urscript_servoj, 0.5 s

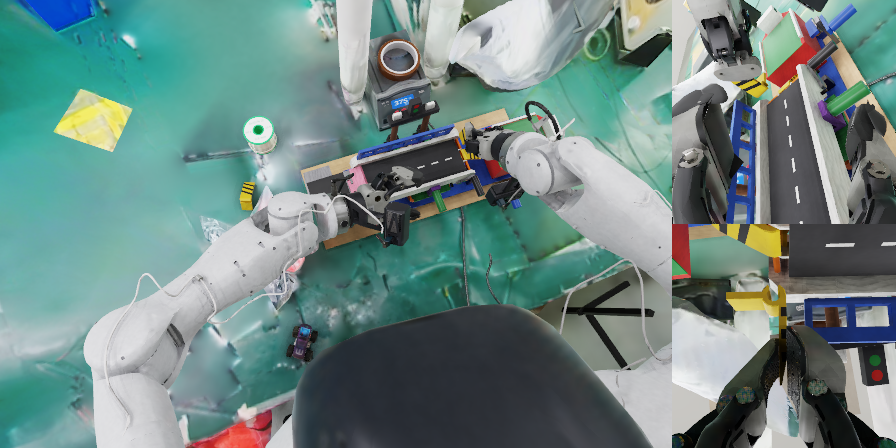R joints -46 -19 38 -104 171 -24 -38, 498 -334 157, 60 15 -79, -8 99 12, 4. L joints 26 -75 -2 -73 85 -11 22, 398 -183 194, 5 -97 -22, -71 12 -70, 70. Camera 193 25 1044, 21 -5 -98, -25 -97 0
servoj([-0.7954, -0.3368, 0.6661, -1.8090, 2.9929, -0.4138, -0.6655]) # right
rq_move(246) # right
servoj([0.4528, -1.3058, -0.0281, -1.2763, 1.4921, -0.1991, 0.3823]) # left
rq_move(107) # left

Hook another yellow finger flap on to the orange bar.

servoj([-0.8742, -0.3586, 0.7394, -1.7997, 2.9729, -0.4051, -0.6654]) # right
rq_move(255) # right
rq_move(106) # left
